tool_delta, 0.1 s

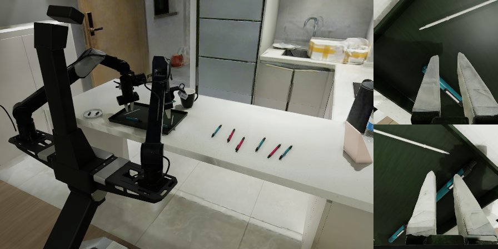R -93 604 1201, 10 99 11, 27 8 -96, 17. L -308 610 1300, -4 96 28, 88 -10 46, 19. Camera 662, 0 48 88, 100 0 0

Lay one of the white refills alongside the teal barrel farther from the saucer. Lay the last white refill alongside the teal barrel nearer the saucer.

R504492499503503482501 L507502501495505518499
